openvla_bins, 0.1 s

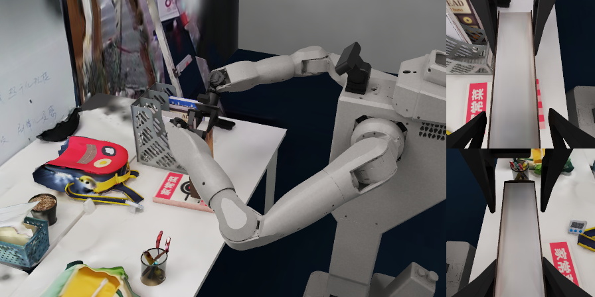R -79 -77 1946, -26 92 -29, -95 -18 27, 42. L -105 -27 1885, 24 17 95, 94 19 -27, 63. Base. Camera 1360, 0 -83 -56

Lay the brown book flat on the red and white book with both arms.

128 128 128 128 128 128 0 128 128 128 128 128 128 169 128 128 128
